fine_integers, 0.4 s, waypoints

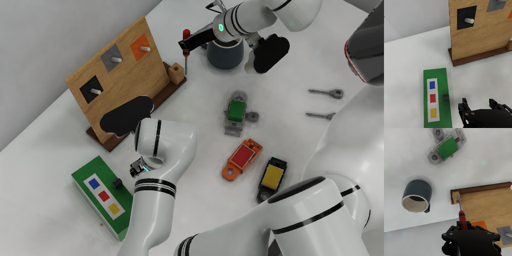R 464 -80 166, 63 7 -77, 5 99 13, 16. L 350 158 86, 26 -12 -96, -29 -96 4, 58. Camera -31 463 1079, 33 -37 -87, -75 -66 0
46392,-8025,16593,1187,24516,1344,1584,34952,15802,8585,29963,-4307,4205,5789

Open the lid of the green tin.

47845,-7344,17066,466,24028,639,36,36563,16561,9039,30471,-3377,4127,5792
